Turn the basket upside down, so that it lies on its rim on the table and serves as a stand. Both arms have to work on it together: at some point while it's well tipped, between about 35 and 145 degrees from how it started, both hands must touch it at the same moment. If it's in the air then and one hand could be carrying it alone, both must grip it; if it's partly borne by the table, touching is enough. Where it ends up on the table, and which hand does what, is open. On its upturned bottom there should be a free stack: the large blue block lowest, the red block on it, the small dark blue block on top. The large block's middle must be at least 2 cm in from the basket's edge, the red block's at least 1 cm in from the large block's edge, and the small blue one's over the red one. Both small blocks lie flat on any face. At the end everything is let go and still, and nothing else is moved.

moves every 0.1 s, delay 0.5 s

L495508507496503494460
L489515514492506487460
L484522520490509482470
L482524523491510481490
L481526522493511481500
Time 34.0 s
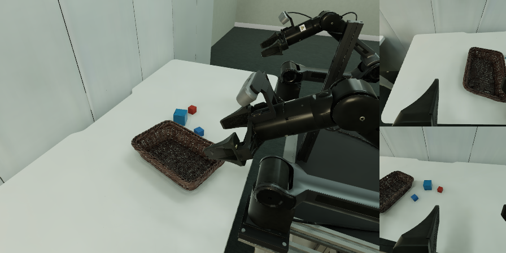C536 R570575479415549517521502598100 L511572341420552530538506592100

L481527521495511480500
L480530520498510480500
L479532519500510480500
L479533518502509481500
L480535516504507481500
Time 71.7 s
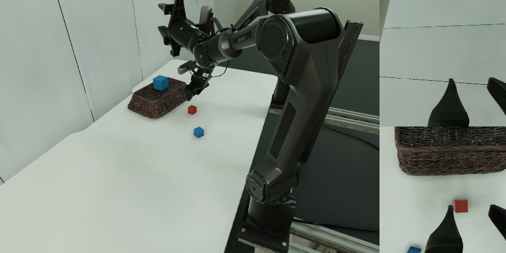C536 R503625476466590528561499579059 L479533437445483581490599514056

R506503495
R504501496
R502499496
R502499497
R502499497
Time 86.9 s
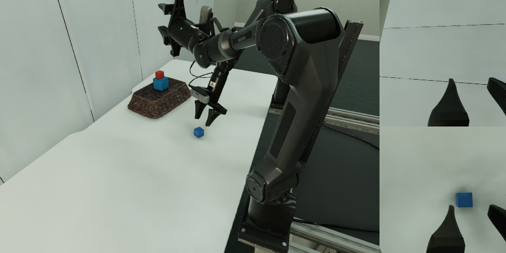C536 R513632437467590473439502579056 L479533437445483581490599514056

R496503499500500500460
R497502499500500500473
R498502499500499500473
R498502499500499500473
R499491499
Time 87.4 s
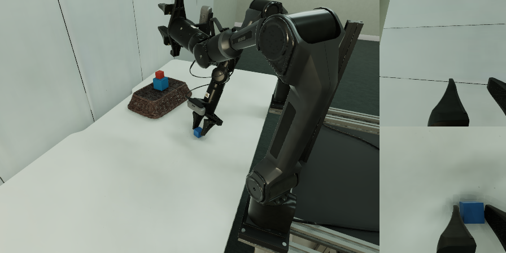C536 R510641435466590473440501580036 L479533437445483581490599514056

R500481500
R501468500
R501457499
R501466499
R501480500
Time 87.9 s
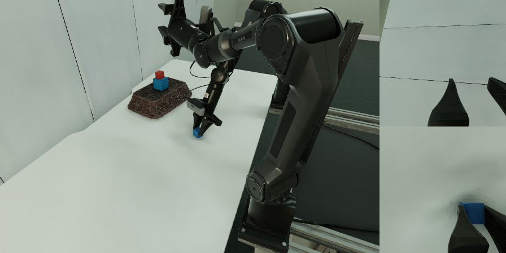C536 R509641435466590473439501580029 L479533437445483581490599514056

R501492500
R501495500
R501495499
R501495499
R500495500
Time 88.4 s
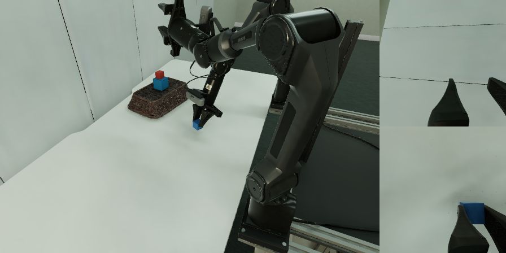C536 R509631435466590473440501580029 L479533437445483581490599514056

R500496500
R500498500
hold
hold
hold
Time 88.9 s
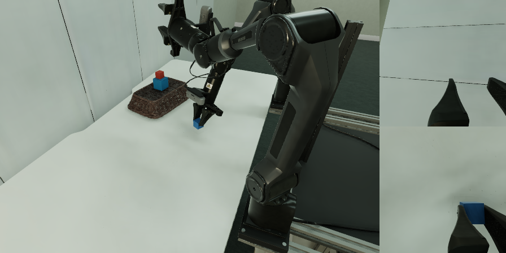C536 R509631435467590473440501580029 L479533437445483581490599514056

R487489505498504500490
R474478510497507499490
R466474516497510499490
R465476522498512499490
R467481524499512498490
R470485526499512498490
R471488528499512497490
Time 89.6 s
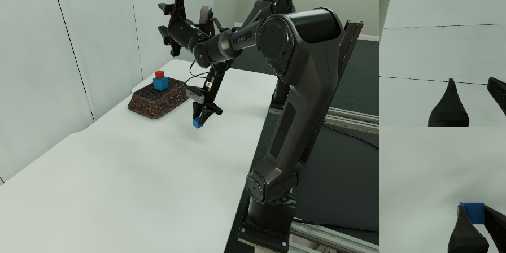C536 R507628435466590473440502580029 L479533437445483581490599514056

R472490529499512497490
R474491531500513497490
R475491533500513497490
R476491534500513497490
R478491536500514497490
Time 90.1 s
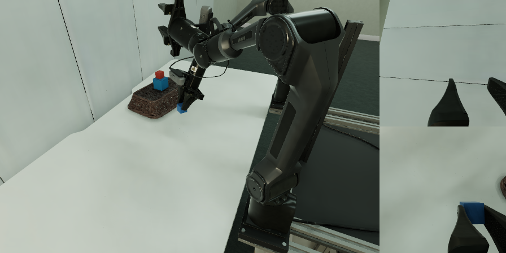C536 R492616442461589475454504588029 L479533437445483581490599514056

R480491538501514497490
R481492539501514497490
R483492540501514497490
R485493541500514497490
R486493541500515497490
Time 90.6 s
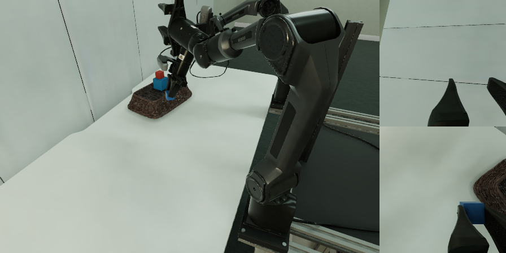C536 R480609454458589482470505595029 L479533437445483581490599514056

R488493543501515498490
R490494543501515498490
R491494544501515498490
R493495545501516498490
R495496546501517498490
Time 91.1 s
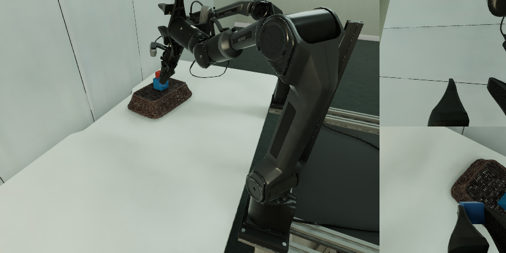C536 R472602469456589491489505599029 L479533437445483581490599514056

R496497544501516498490
R498501530500511498490
R499507526500509498490
R500511525500509498490
R499512524500508498490
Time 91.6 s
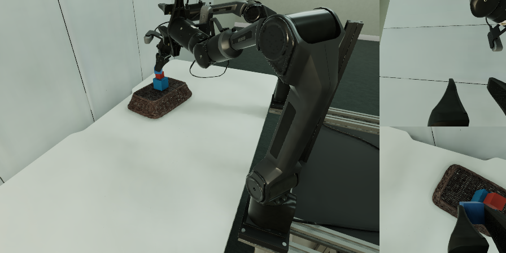C536 R467596486455590502510503599029 L479533437445483581490599514056

R500511521500507498490
R500513516500505499490
R500515509500503499490
R499517505
R499518503
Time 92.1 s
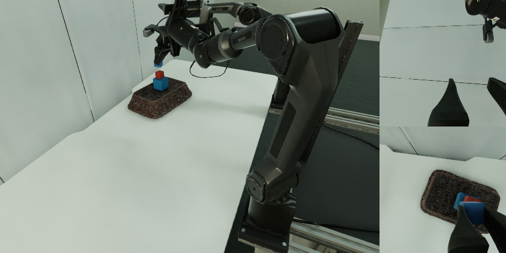C536 R466595498457590509526502597029 L479533437445483581490599514056

R498519503
R498519503
R498517503
R499514503
R499512503
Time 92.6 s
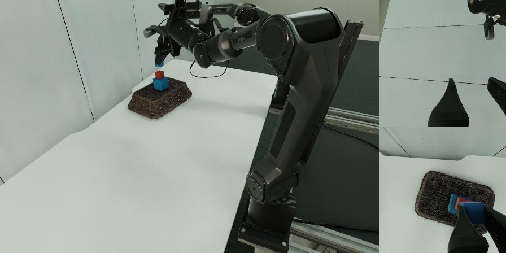C536 R466597503458590512531502595029 L479533437445483581490599514056

R499511503
R499510502
R499510502
R499509502
R500506501
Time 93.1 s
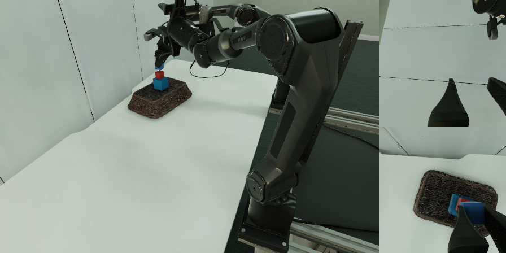C536 R466600503458590512531502595029 L479533437445483581490599514056

R500502501
hold
hold
hold
R499502502
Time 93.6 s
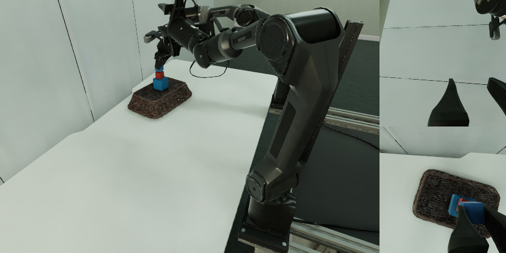C536 R466602503458590512531502595029 L479533437445483581490599514056

R499504504
R499504503500500500526
R499502502500500500526
R500501500500500500521
hold
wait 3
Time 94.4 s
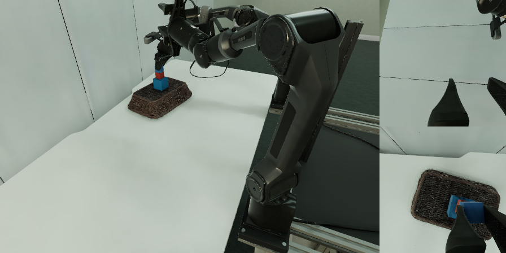C536 R466603504458590512532502595041 L479533437445483581490599514056

R503489499
R505478498
R505459498501499502500
R505441498501499504500
R501428498502499509500
R499424497502499511500
R499446496501499508500
R501470495501499504500
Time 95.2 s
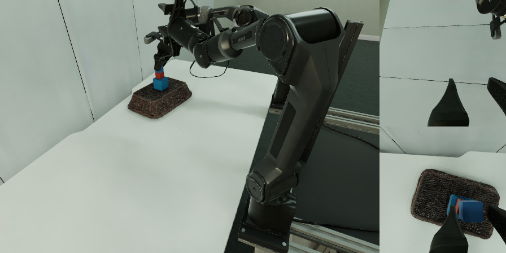C536 R466602504459591512532502595053 L479533437445483581490599514056

R502487495
R502494495
R502494496
R502493496
R502494497
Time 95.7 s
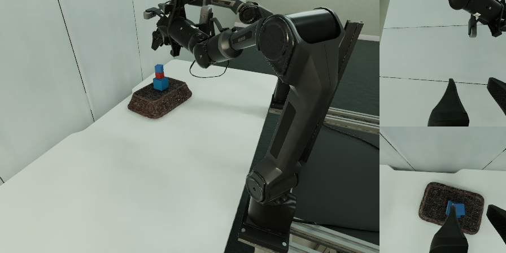C536 R465579505450585515532503595053 L479533437445483581490599514056

R501494498
R500495499
R500497499
hold
hold
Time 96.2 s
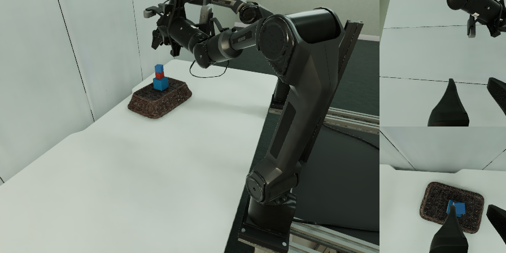C536 R465579504450586514532503595053 L479533437445483581490599514056

hold
hold
hold
hold
hold
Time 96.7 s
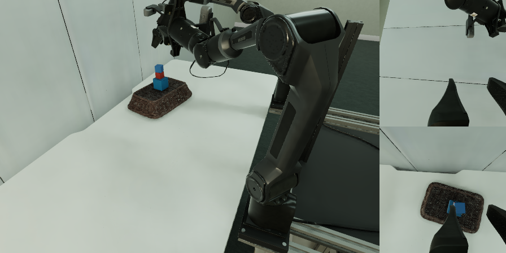C536 R465577504449585514531503595053 L479533437445483581490599514056

hold
hold
hold
hold
hold
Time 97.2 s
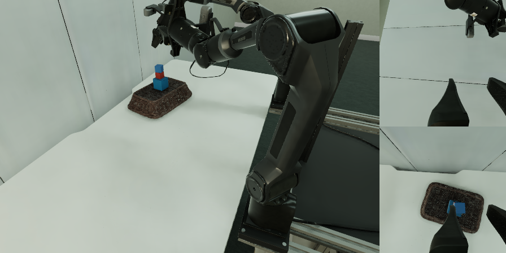C536 R465577504449585514531503595053 L479533437445483581490599514056

hold
hold
hold
hold
hold
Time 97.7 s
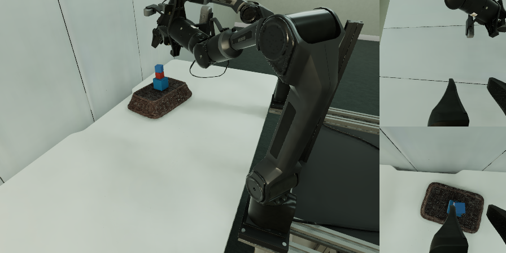C536 R465577504449585514531503595053 L479533437445483581490599514056

done
